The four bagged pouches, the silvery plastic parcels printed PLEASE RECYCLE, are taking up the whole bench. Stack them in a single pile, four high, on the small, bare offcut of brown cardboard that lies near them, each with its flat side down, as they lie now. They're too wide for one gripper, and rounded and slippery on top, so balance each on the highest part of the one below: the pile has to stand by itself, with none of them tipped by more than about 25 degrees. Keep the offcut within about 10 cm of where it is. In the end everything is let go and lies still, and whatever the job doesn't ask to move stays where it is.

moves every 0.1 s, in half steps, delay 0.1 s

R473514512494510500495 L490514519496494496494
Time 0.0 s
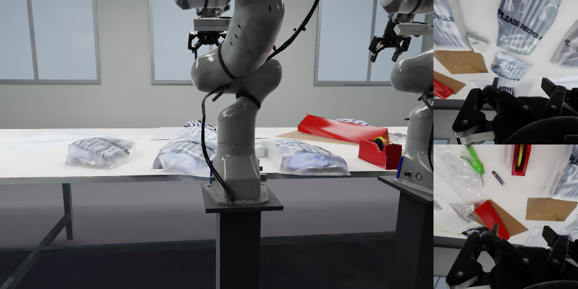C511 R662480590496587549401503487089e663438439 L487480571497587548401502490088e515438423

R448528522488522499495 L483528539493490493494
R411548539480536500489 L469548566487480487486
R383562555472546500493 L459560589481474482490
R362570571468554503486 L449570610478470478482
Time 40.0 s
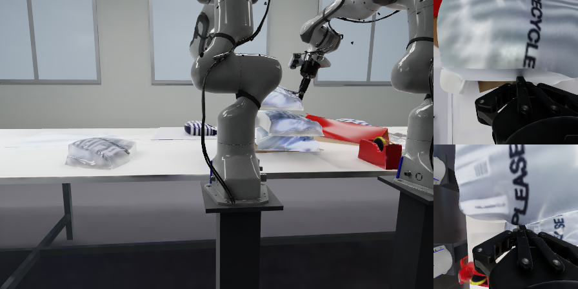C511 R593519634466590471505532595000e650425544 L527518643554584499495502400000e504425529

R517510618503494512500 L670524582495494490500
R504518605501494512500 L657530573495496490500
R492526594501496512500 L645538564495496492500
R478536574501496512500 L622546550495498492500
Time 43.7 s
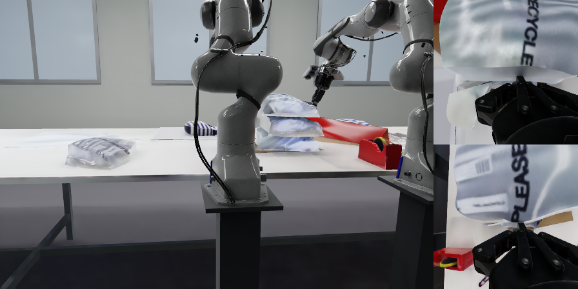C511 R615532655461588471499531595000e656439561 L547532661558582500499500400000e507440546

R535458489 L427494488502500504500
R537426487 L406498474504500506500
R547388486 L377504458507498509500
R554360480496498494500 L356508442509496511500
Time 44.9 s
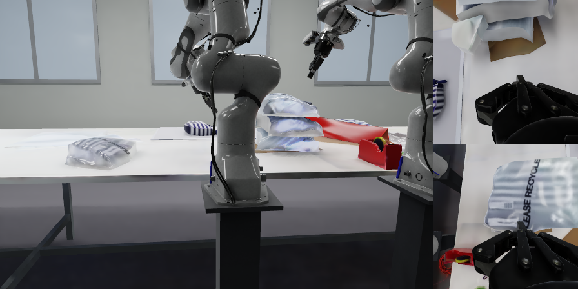C511 R603494651456588480493519598000e655426547 L491536648551585516504517402000e494430534

R361538411514502497500 L311510401517492515500
R367532413514502497500 L313508403517492515500
R370528415516502497500 L315508403517492515500
R370528419516502497500 L315508405517490515500
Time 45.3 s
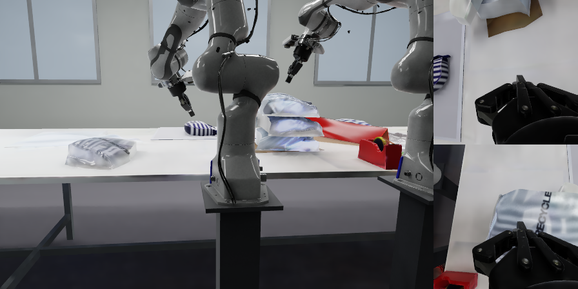C511 R575499640453587486490511599000e649422539 L463538638545585526505526404000e488428529

R368534423516502499500 L317508405515490515500
R367538427516502499500 L317508405515492515500
R365546429516502499500 L317510409515492515500
R363552433516502499500 L314516413515492513500
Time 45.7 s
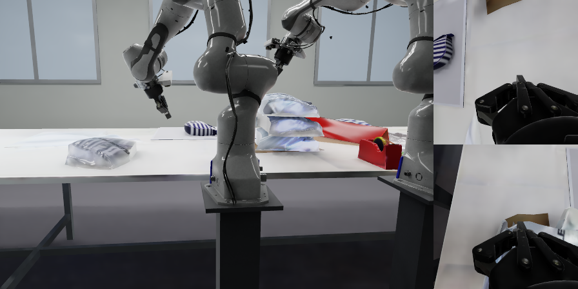C511 R550504630451587493489502599000e643421535 L437540628539585535507535407000e481428526

R358560438516502501500 L312518417515492513500
R356568444516500501500 L310520422515492513500
R354574450518500501500 L307518424515494513500
R351576454518498499500 L309518426513494513500
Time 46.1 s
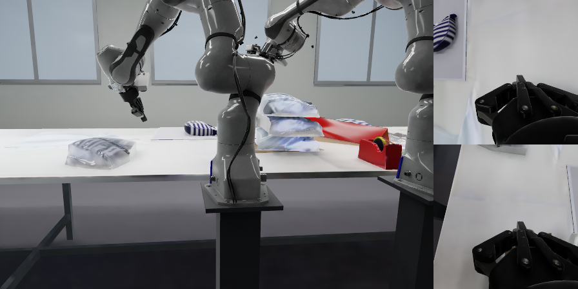C511 R525511619447585499489494599000e635423535 L410542617532583544508544411000e473431524

R347572456518498499500 L309516424513494511500
R341566459518498501500 L309516424513494511500
R338562465520498502500 L311516427513496511500
R338562471520498502500 L313516427513496511500
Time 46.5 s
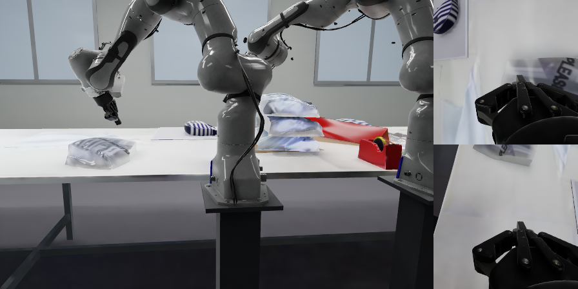C511 R501521608444583505488486598000e624430538 L384544608525581553509552415000e462439522

R353568480520498502500 L327516432511496509500
R365572485518498501500 L337514435509498509500
R392580497518498501500 L356514442507498509500
R411586505518498501500 L368512449507498509500
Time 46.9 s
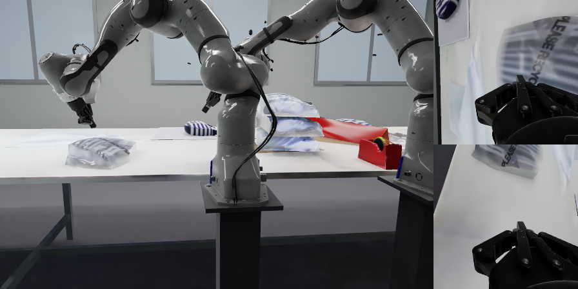C511 R479531600442581509487480597000e611440540 L360547599520578560509559420000e450449520

R441586515516498501500 L385510455505498506500
R460584519516498499500 L395508459505498506500
R476576522516498499500 L409506463504500506500
R486568523516498499500 L417506465504500504500
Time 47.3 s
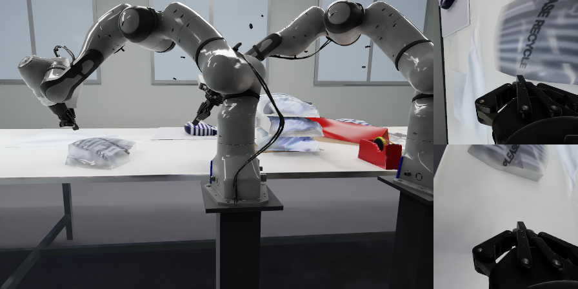C511 R470545598440579513488475596000e602451541 L344548594516575564508563423000e442460517

R490544519514498499500 L440504471
R495522516512496497500 L462502477
R495504514510494495500 L477500482
R497494514510494495500 L487498487
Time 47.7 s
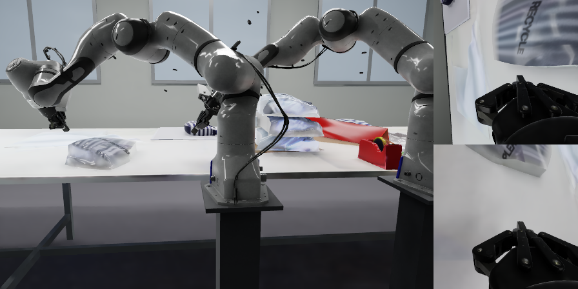C511 R469553599439577515490473596000e599456542 L336549592515574566507566425000e437469515

R497492514510494495500 L491496485
R499496512508494495500 L493496481
R501500508506496495500 L496498480494498500500
R502502504504498496500 L497500482494498500500
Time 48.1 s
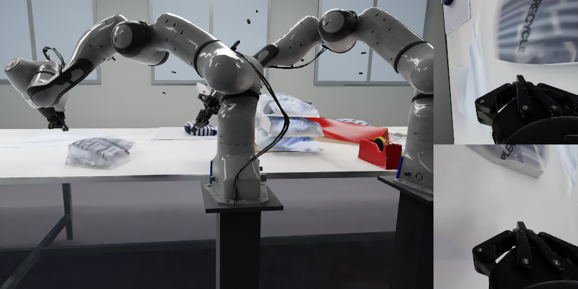C511 R469551600439577517488470595000e599456542 L335549592515573566506566425000e437470515

R502504500 L499502486494498500500
R502504498 L503502492
L504502494
L504500496
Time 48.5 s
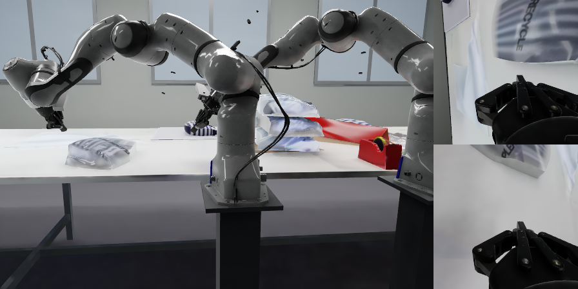C511 R469552601439578518486468594000e598456541 L335549590515574566507565425000e436470514

L504500498
L504498500
L504498500
L504498500
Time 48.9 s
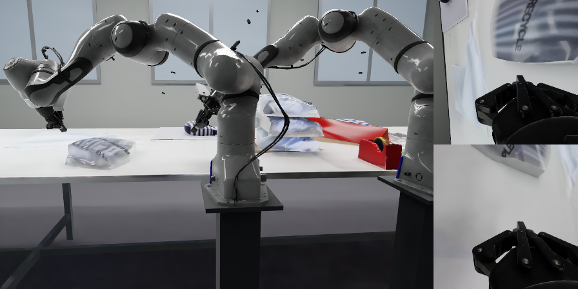C511 R469552601440578517487469594000e598456541 L335549590515575565507564424000e437470514

hold
hold
hold
hold
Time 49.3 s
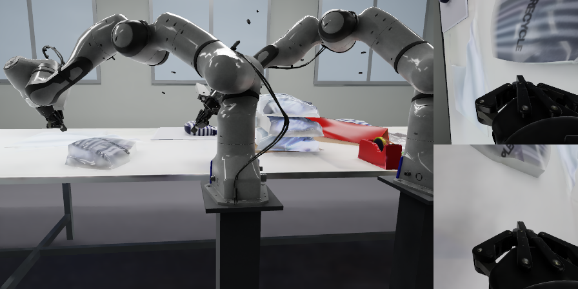C511 R469552601440578517487469594000e598456541 L335549590515575564507564424000e437470515

hold
hold
hold
hold
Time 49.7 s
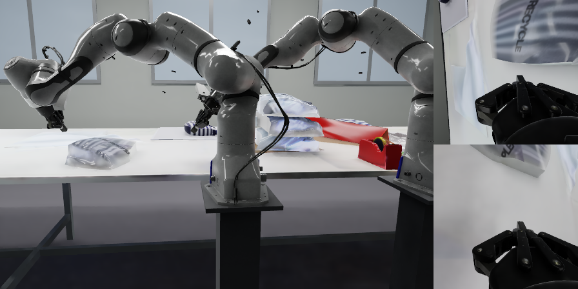C511 R469552601440578517487469594000e598456541 L335549590515575564507564423000e437469514

hold
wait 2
L500534502
L502570502
L502600504
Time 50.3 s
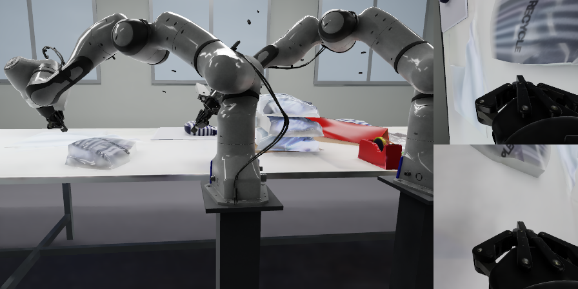C511 R469552601440578517487469594000e598456541 L336550590515575564508564423000e437470515

L498618506
L497616510
L497606512506502502500
L507574517508502503500
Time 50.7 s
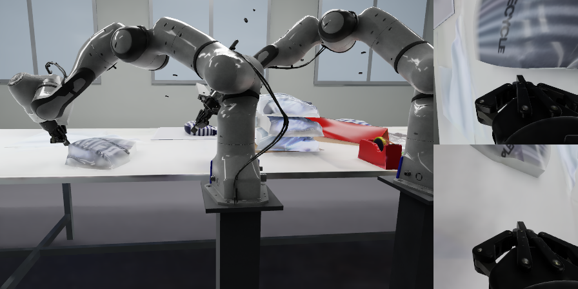C511 R469552601440578517487469594000e598456542 L338566588516577562508561421000e436474516

L516546519510500503500
L528520520510500503500
L541506517510500503500
L553496516508500501500
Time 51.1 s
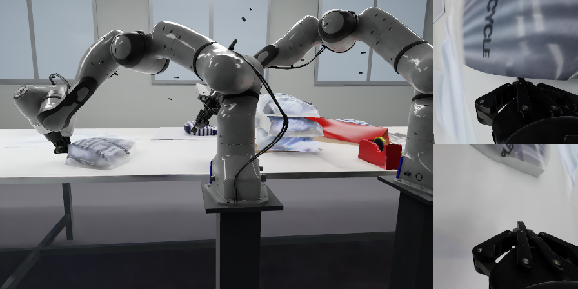C511 R469552601440578517487469594000e598456542 L341575589516577562507562422000e436476517

L561488513508500501500
L567486511508500501500
L569488512508498501500
L569490510506498498500
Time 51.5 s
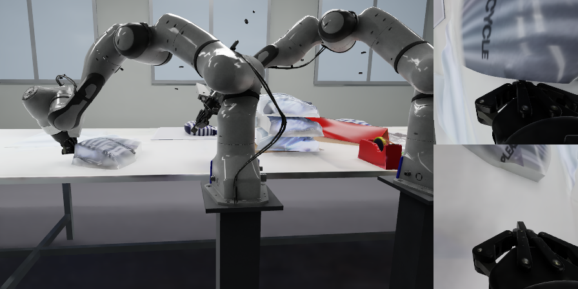C511 R469552601440578517487469594000e598456542 L348575591515577562506562422000e439469518

L569490510506498498500
L567490509506498500500
L565490509506498500500
L565490509506498500500
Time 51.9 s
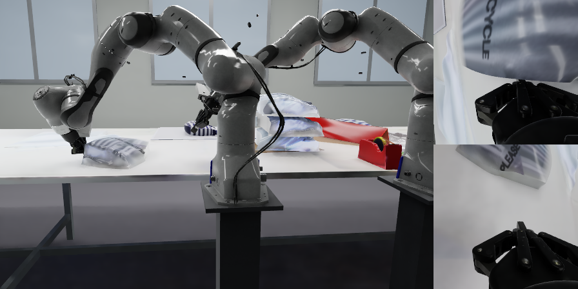C511 R469552601440578517487469594000e598456542 L357575592516577562506562422000e442461519

L565490509506498500500
L563488509508498501500
L561488509508498501500
L559488511506498500500
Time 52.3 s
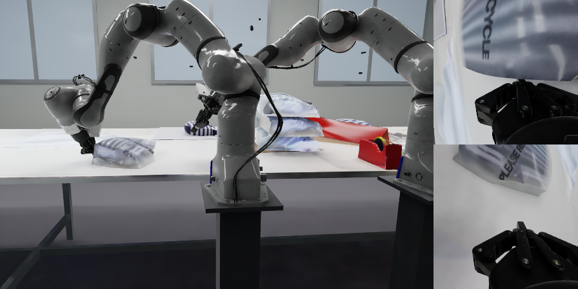C511 R469552601440578517487469594000e598456542 L367576592516576562507562422000e446455520

L559488511506498502500
L557488513506498502500
L559490513506498502500
L557490513506498502500
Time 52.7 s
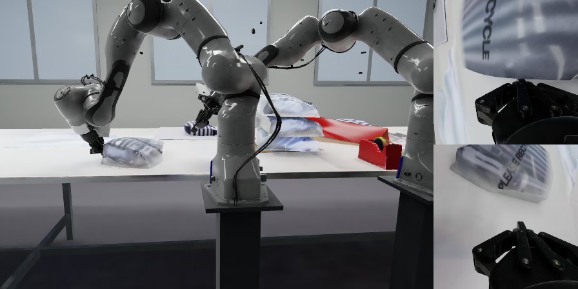C511 R469552601440578517487469594000e598456542 L376575593516576562506562422000e449450520

L555490510506498502500
L555488512506498502500
L553488512506498500500
L553488512506496500500
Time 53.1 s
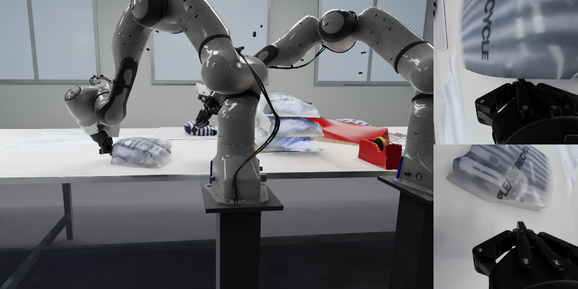C511 R469552601440578517487469594000e598456542 L385576593516576562506562422000e453445520

L553488514506496502500
L551488514506496502500
L553488514506498502500
L551486514506498502500
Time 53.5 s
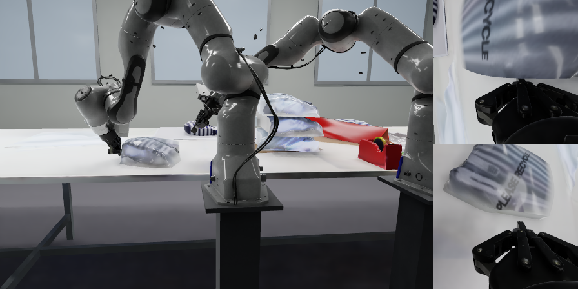C511 R469552601440578517487469594000e598456542 L392576594516576562506562422000e456442519

L549486516506498502500
L549486516506496502500
L549488516506496502500
L535488515506496502500
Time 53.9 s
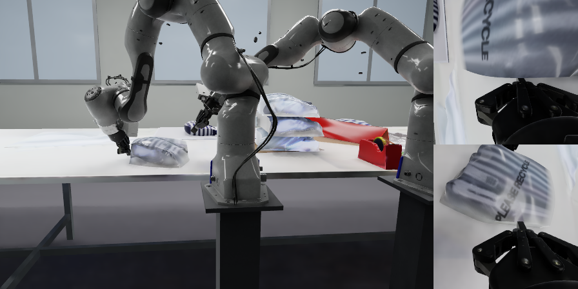C511 R469552601440578517487469594000e598456542 L402576594517576563506562422000e459438519

L519488514506496502500
L471480512506496502500
L431474508506496502500
L427458510487500489500
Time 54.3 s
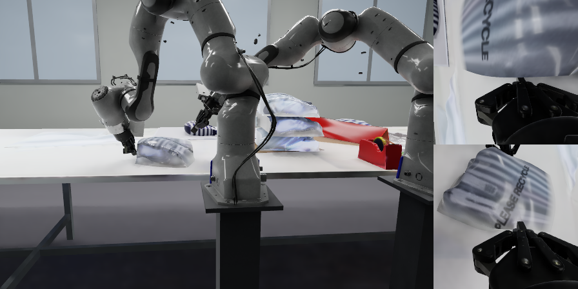C511 R469552601440578517487469594000e598456542 L407575594517576562506562422000e461436519

L437442511468504475500
L455426516451506460500
R502498500 L464416521439504455500
L470414522432504450500
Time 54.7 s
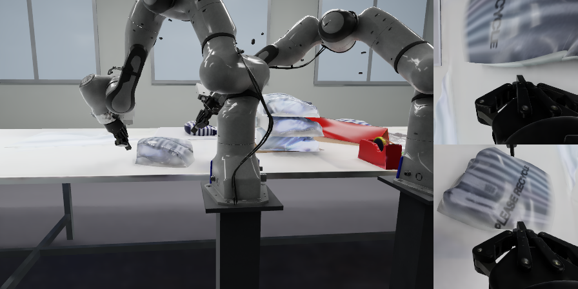C511 R469552601440578517487469594000e599456542 L401567593528583548509548413000e462436520

L468420518426506450500
R502498500 L465442515433506457500
R502498500 L459466515441504463500
L461496517460502477500
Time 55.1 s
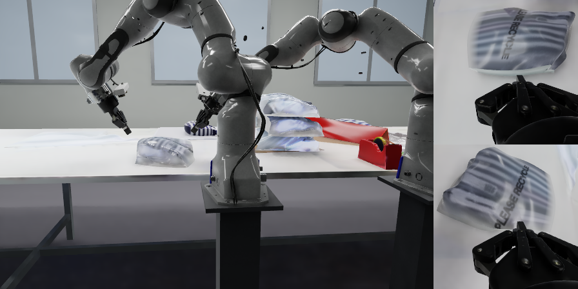C511 R469552601440578517487469594000e599456542 L402551593550584519512515402000e460441524

L465512517475502486500
L469518514487502493500
L475512510492500497500
L477506508
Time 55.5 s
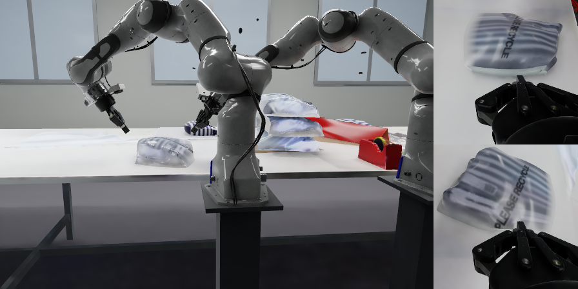C511 R469552601440578517487469594000e599456542 L400552594557582508512501401000e455451529

L479500506
L481498511
L479494514
L481488515
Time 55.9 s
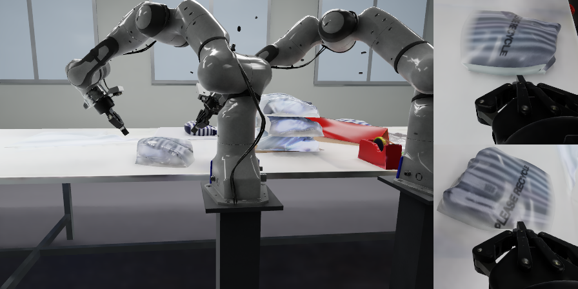C511 R469552601440578517487469594000e599456542 L399554594558581506513498401000e454454530

L485486513
L491486507
L498492504
hold
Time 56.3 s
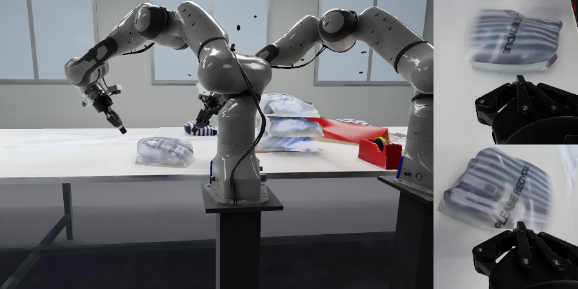C511 R469552601440578517487469594000e599456542 L397552595557582506513499401000e453456530

L504500498
L504502498
L504502498
L504502498
L504502498
L504502498
L504500498
L504500500
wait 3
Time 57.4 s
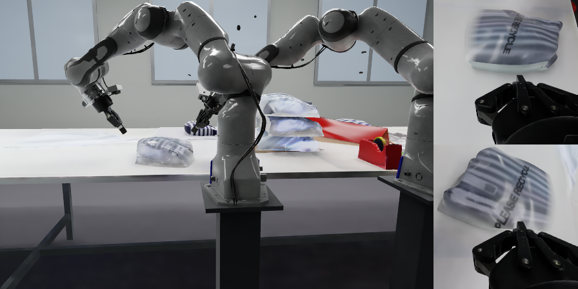C511 R469552601440578517487469594000e599456542 L397552595557582506513499401000e453456530

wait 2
R519524508500496500500 L520520498502498500500
R541548515500494500500 L543544493502496500500
R543570515500492500500 L545566494502494500500
R535584515500494500500 L541576495502494502500
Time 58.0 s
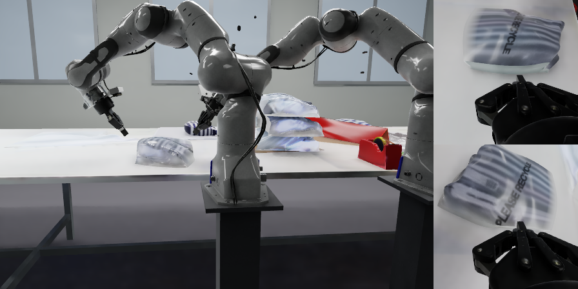C511 R471553601440578516485469594000e600456543 L398554595557582507513499401000e453455530

R513586509 L526574498
R498584502 L514570503
R488578499 L505564506506498500500
R484572501 L499562510506498500500
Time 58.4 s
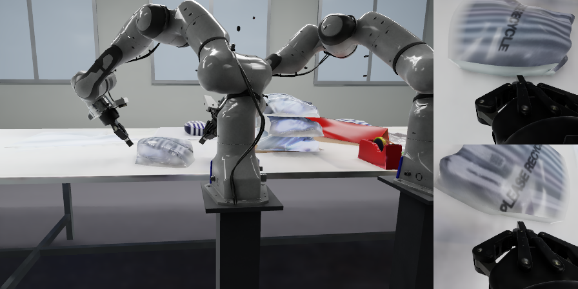C511 R478566602441579515483470594000e601460548 L404566593557582507515497401000e454455531

R481564507 L495562512506498500500
R479558512 L493560513506498500500
R479540514 L493544513506498500500
R479526514 L491528513506500500500
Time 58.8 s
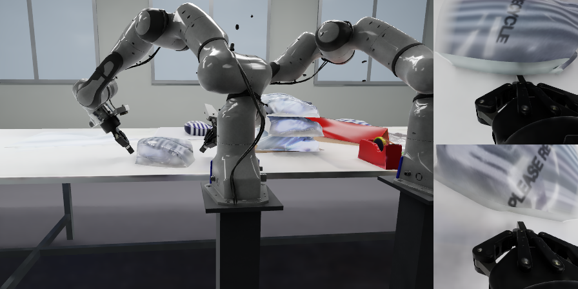C511 R478574601441579514482470594000e600465549 L405574593557582507516497401000e453457532

R479516512 L489514515506500500500
R479510512 L489508517506500502500
R481508511 L487506517506500502500
R483510509 L489506517506500502500
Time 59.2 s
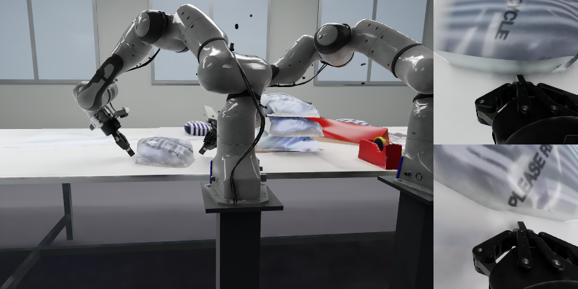C511 R477576602440579514483470594000e599467550 L405576593557582507516497401000e453458532

R489508507 L489506513
R492506503 L491508509
R496502502 L492508503
L494506500
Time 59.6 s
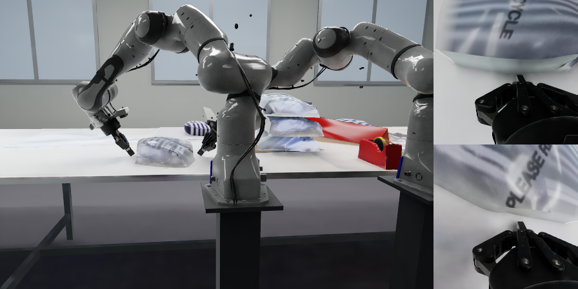C511 R476577603439578515483469594000e598470550 L404576595557582509516500401000e453459533

R500496496 L496504498
R500496496
R502496496
R504498498 L502496498
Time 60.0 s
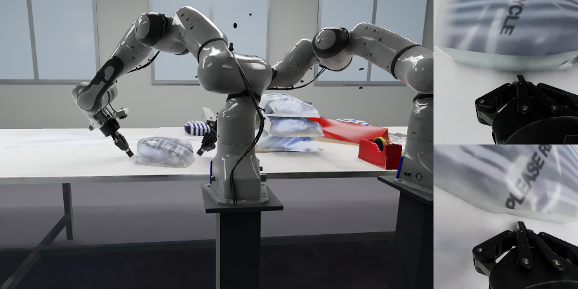C511 R475577603439578515483469594000e598471550 L403577595556582509516500401000e453460533

R504498500 L502496498
R504498500 L502496498
R504498500 L502496498
R504498500 L504496498
R504498500 L504496498
R504498500 L504496498
R488498497 L524496500
R470498494 L544496502
R454498492 L560496503
R443500491 L568496501
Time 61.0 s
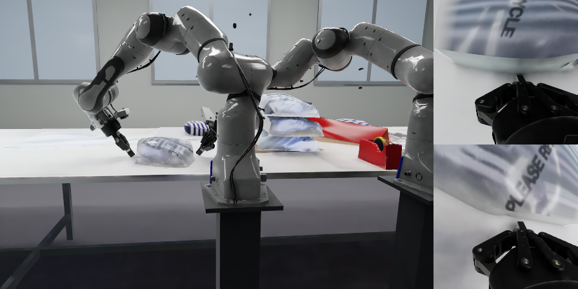C511 R474576602439578515482468593000e597471549 L405577595557582508515500401000e453460534

R436506493 L568494499
R434512497 L570492498
R432500495 L577480496
R431486488494500504500 L585468497501500492500
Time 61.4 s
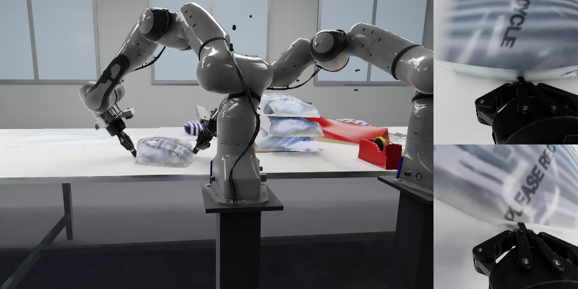C511 R469575603441579516482467593000e594472546 L408578596553584509516501401000e456456534

R435464483494500505500 L589448497501500488500
R439442479493500507500 L592430499499502486500
R457412485495502510500 L610404509499502484500
R477386486495500508500 L629386514497504484500
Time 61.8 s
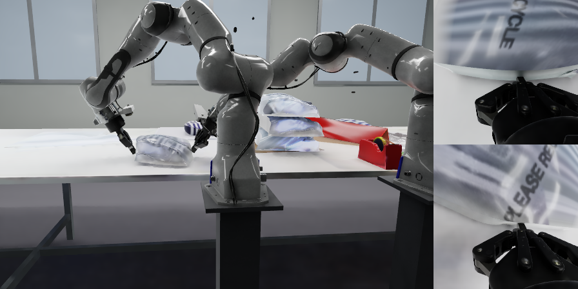C511 R468573605442580516481468593000e594473545 L406573596550586511518502402000e459451533

R509370493493500507500 L659374523495504482500
R535362493492498505500 L685372525494504479500
R555364492492498505500 L707376527494506477500
R565368487492496505500 L715384523492506477500
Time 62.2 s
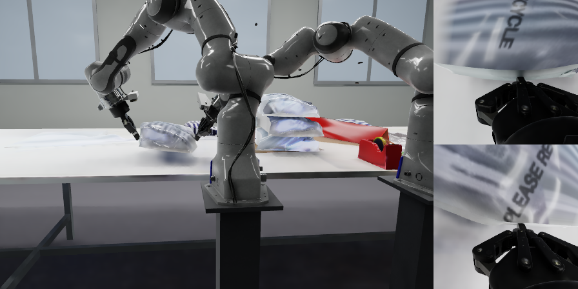C511 R473560611442579518484467593000e598463546 L412558601548587513519505402000e465442530

R568372483494494505500 L719390522492506477500
R568374479493492507500 L717394520492506479500
R566376479493492507500 L715394521492506479500
R562376479493492507500 L713394521491506481500
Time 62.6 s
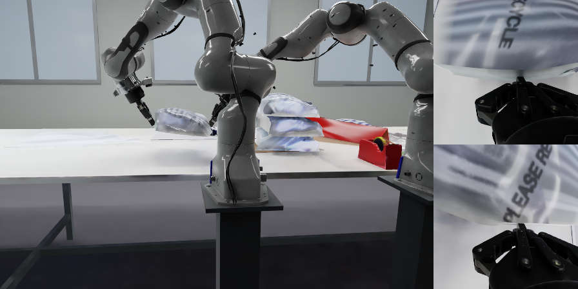C511 R489545618442580519485467593000e610448547 L428543608549586513518505402000e475432527

R560376481493492507500 L709396521491504481500
R556376480493492507500 L705396521491504483500
R554378480493492507500 L703396518491504483500
R552378480495492508500 L701398520491504485500
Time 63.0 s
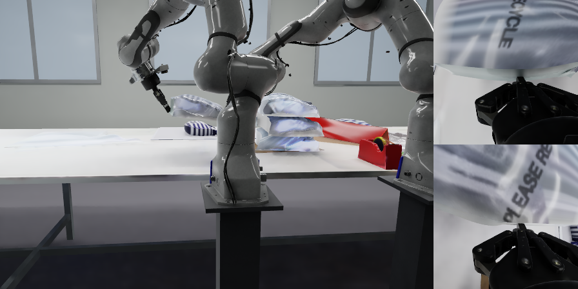C511 R504533624442580518485468593000e622437546 L443531613551585513518504402000e482426522

R550378482495492508500 L699398520493504485500
R548380482495492508500 L697400522493504485500
R545382484493492507500 L695400522491504487500
R543382485493490509500 L693402522491504487500
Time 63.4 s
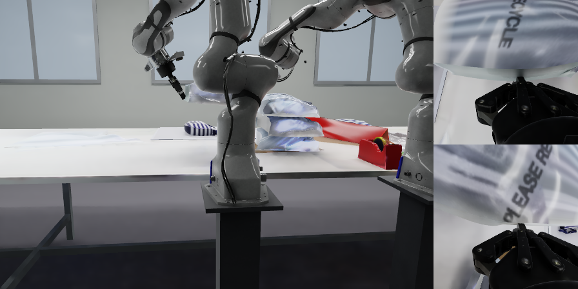C511 R522517630443580519485468594000e634427540 L461515620552585513518504402000e490420517

R545390488495490510500 L695408526491504487500
R547396492495490510500 L696414530493504487500
R550410496495492510500 L702428534493504487500
R554422500495492510500 L704438538493504487500
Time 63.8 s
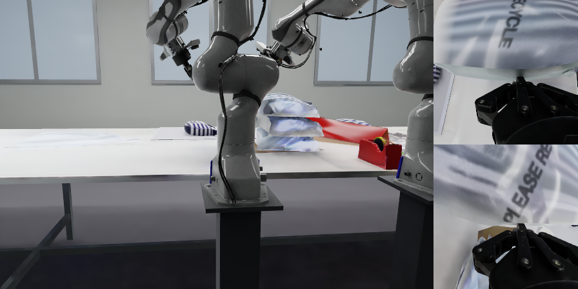C511 R539504636443580518485468594000e642420533 L478503626552584513518504402000e495418513

R558440505495492510500 L707456543493506489500
R560456507495492510500 L709468549495504490500
R561470511495490510500 L710484553495504490500
R559480513495490510500 L708492555497502490500
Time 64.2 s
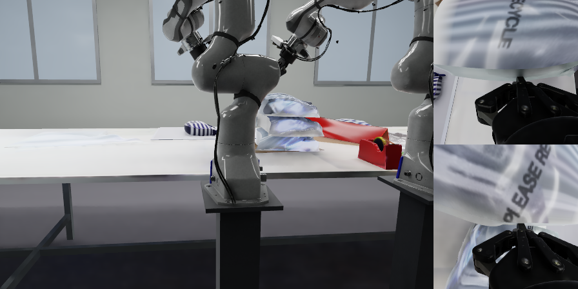C511 R558498643443580518485468594000e647417529 L497497632553584511517502402000e500417513

R557486513495490510500 L708498557497502492500
R557490515495490512500 L706502559497502492500
R555490514495490512500 L704502561497502492500
R555490516493490511500 L704502563497502490500
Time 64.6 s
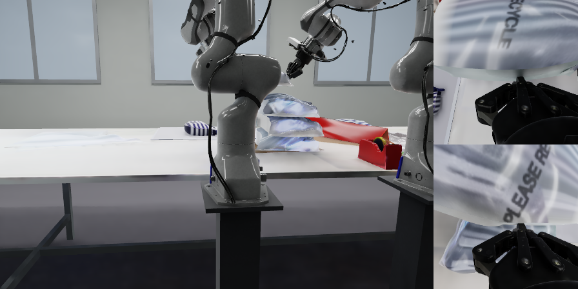C511 R579499650444580519485468594000e651417529 L518498639553584511517502401000e503418516

R545490516493490511500 L696502562497502490500
R537490517495490512500 L688502561497500490500
R517498515495488512500 L668508558499500492500
R501506514495486514500 L652516554499498492500
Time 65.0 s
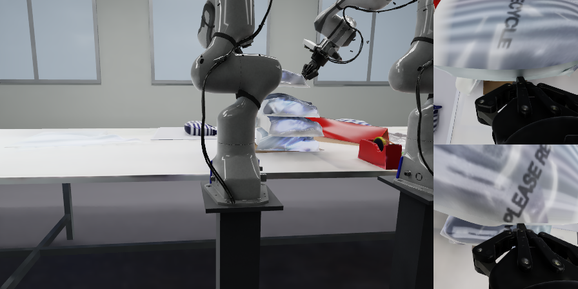C511 R596501655444581519486468594000e654417530 L535500645554584509516501401000e506420521

R477518506493486513500 L621526544499498492500
R460528501493486513500 L595532536499498492500
R450528496493486513500 L568532528500498494500
R450524494493486513500 L549526520500498494500
